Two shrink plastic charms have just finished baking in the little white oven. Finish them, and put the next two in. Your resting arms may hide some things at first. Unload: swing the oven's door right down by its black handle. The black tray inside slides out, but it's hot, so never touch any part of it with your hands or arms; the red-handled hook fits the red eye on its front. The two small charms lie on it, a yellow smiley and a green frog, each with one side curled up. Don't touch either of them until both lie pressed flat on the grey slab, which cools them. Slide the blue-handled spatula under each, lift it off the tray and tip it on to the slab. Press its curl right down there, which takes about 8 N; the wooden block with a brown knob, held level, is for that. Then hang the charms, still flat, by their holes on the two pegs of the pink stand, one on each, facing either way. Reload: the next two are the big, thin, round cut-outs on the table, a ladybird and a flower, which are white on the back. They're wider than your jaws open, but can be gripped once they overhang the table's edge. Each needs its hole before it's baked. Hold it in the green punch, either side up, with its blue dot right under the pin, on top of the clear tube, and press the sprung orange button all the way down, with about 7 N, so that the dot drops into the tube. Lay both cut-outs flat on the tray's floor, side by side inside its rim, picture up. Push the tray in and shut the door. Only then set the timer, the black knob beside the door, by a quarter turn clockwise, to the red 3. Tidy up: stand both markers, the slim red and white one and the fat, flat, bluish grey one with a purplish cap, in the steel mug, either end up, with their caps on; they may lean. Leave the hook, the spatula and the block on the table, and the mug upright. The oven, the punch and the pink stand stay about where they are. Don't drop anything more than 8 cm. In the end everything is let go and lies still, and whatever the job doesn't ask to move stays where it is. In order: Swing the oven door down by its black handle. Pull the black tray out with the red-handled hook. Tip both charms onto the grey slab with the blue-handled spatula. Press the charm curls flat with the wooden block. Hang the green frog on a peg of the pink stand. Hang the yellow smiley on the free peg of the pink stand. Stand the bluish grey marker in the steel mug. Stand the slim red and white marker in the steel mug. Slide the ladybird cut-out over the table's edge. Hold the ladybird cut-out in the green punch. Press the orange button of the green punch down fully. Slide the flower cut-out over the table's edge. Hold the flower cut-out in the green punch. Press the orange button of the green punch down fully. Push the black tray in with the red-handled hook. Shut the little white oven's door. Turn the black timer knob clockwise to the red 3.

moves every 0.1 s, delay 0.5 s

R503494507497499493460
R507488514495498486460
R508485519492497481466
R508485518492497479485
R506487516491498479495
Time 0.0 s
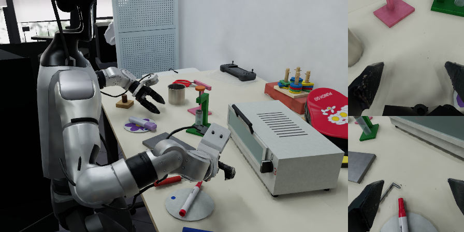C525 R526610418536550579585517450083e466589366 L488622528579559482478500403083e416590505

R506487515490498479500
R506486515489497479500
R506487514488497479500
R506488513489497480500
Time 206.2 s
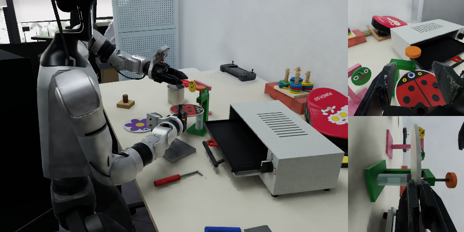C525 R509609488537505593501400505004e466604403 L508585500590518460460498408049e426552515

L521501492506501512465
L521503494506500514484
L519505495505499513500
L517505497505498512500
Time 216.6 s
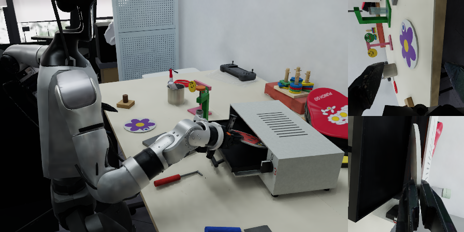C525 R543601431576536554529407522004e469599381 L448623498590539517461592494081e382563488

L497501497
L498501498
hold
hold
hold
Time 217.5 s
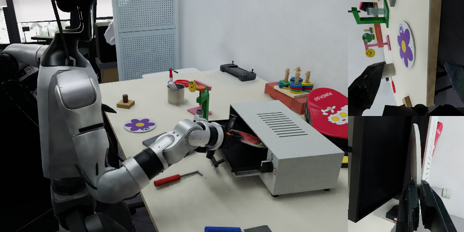C525 R543601431576536554529407522004e469599381 L447623497589541517459591492081e382562488

R503514499497501505497
R502510498499501503497
R501505498
R501503498
R501502499
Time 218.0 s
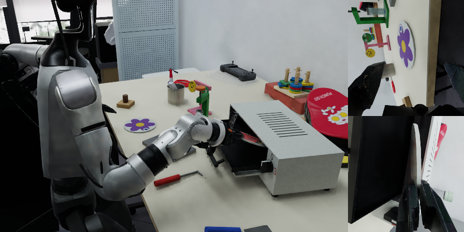C525 R544601432574542553533409526004e472598382 L447623497589541517459591492081e382562488

R501502499499500501519
R500502498499500501519
R500501499500500500513
hold
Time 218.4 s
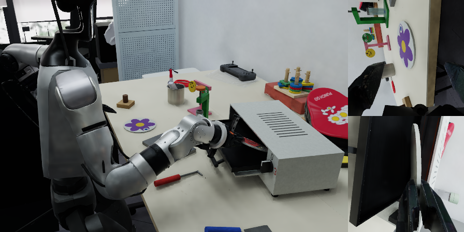C525 R544603432573545552536411528004e472598383 L447623497589541517459591492081e382562488

hold
hold
hold
R496500496496501505500
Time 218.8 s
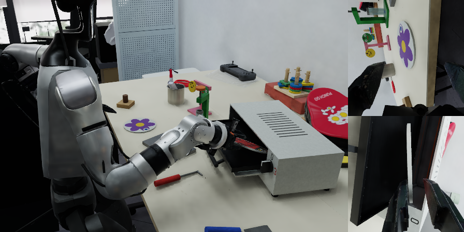C525 R544603432573546551536411528020e472598382 L447623497589541517459591492081e382562488

R493497494493501510500
R490493493491500513500
R490491493491500513500
R487491491494500508500
R486490491498500504500
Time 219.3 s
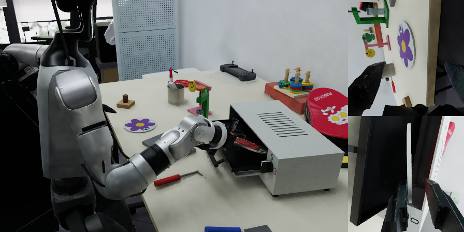C525 R544604432572547551537412528021e473598382 L447623497589541517459591492081e382562488

R487490491
R490491492
R492493493
R493494494
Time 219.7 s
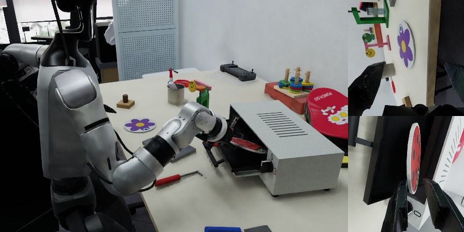C525 R541602429564562545549421537021e476595382 L447623497589541517459591492081e382562488

R494495494e497495490
R494495494e498494489
R493496496
R494497498
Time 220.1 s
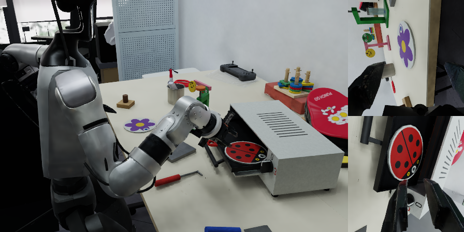C525 R537600426563564545551423538021e475595380 L447623497589541517459591492081e382562488

R497498498
R500499498
hold
R500500498
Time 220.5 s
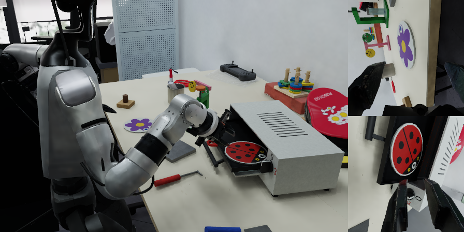C525 R534598424563563544551423538021e474594377 L447623497589541517459591492081e382562488

hold
hold
hold
hold
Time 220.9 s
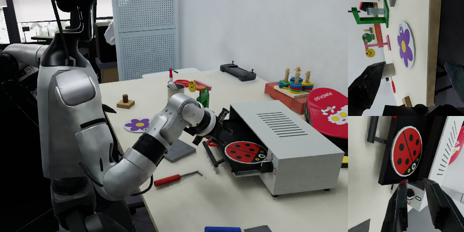C525 R533597424563563545551422538021e474593376 L447623497589541517459591492081e382562488

R502490497507501504529 L506508502499500505500
R504481495514502509529 L511515504498500510500
R506474495518501510515 L514520506497500514500
R507472493519501509500e510487493 L513521506496499515500
R508470492520500507500e507486490 L516518507497499513500
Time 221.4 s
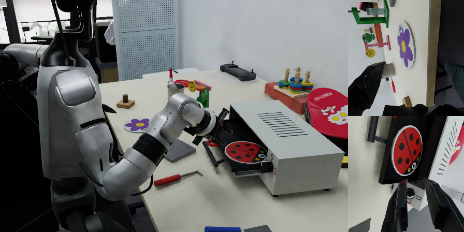C525 R533597424563563545551423538021e474593376 L447623497589541517459591492081e382562488

R508467493523499505500 L518514508497499510500
R508467495524499503500 L519511509497499509500
R507469495522498501500 L519510509497499510500
R507469496523497500500e503497499 L514507506498499506500
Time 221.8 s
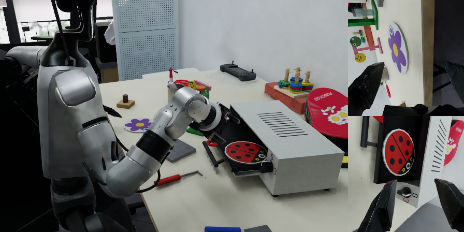C525 R535590422559561553558422525049e476592376 L450628498584552515449585492081e383566490

R507469496524496499500e502497499 L508504503
R505471498523496499500 L502504502500499500500
R505474499522496499500 L499506501500499502500
R503476502521495498500 L499505501
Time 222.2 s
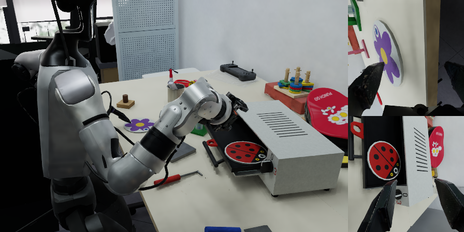C525 R537580420556549567562422505049e478589375 L456634501576564514437577489082e387571494

R503477503521494498500 L499504501
R500479508521493500500 L495504494499500503500
R499480511521492502500 L491504487499500503500
R496486519519491506500 L487503481
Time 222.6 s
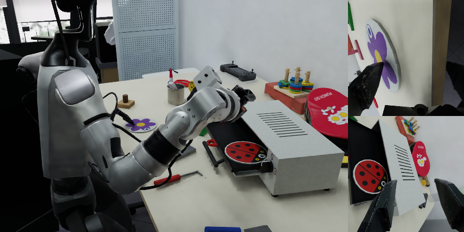C525 R539570419553529579562423486049e479588375 L458635501574566514435575487083e388573495

R493490525517490509500 L486503478
R489499534513491514500 L486503477499502502500
R486504540509491516500 L487503476499502502500
R489503529504494511500 L491503483499501503500
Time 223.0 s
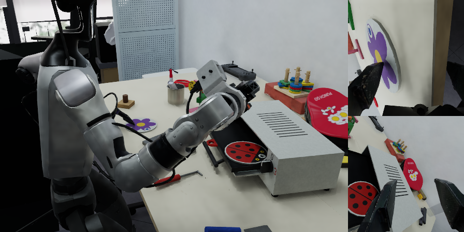C525 R540563420548507587563428471049e481590379 L458635501574565515436576487083e388573495

R489506529501495512500e500501503 L491503484499501503500
R487509534500496514500 L489503483499501503500
R486511533500495514500 L490503483498501502500
R486514534499496514500 L490503483498501502500
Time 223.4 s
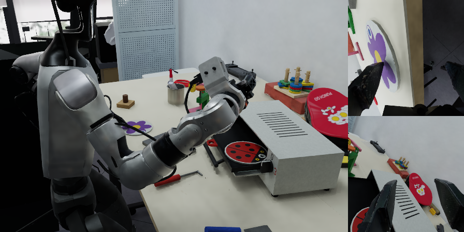C525 R538561428540495591574443464049e482592384 L454635495574565516436576487083e385573491

R485514536498497514500 L489503482498501502500
R486513534498497513500 L489503482498501502500
R486515534498498512500 L493503487499501503500
R486517536498499513500 L495503491499501503500
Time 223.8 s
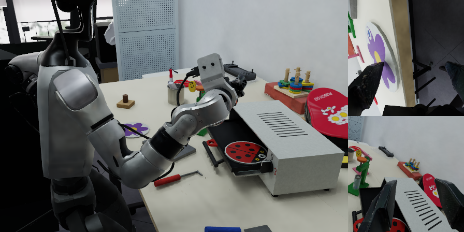C525 R534563438537499593584457466049e482594387 L451635490574566516436575488083e383572488

R484517537497499512500 L496503493499501502500
R484517537497499511500 L496503494498501502500
R484517538497499510500 L496504495498501502500
R485515534498499509500 L496504495498501503500
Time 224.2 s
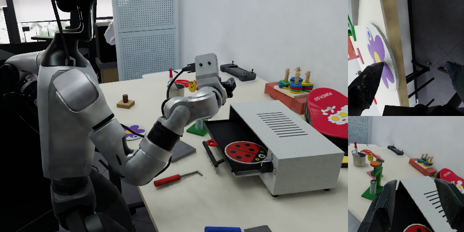C525 R530568449534506594591472469049e482595391 L448635486574566516436576487083e382571485

R485515534498499507500 L497498496498501502500
R484515536499499506500 L499491496499501500500
R485514535499498505500 L501487498
R485513535500499504500 L505486501500506493500
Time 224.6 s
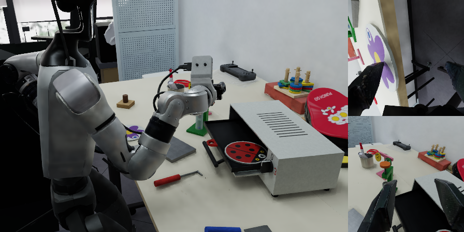C525 R526574461533513594594486469049e481596398 L448635485574566516435575488083e382571484

R485512534501499503500 L506487503500510490500
R485508530 L504491503499510490500
R491505518 L503491503498511489500
R493501510 L503489504497514487500
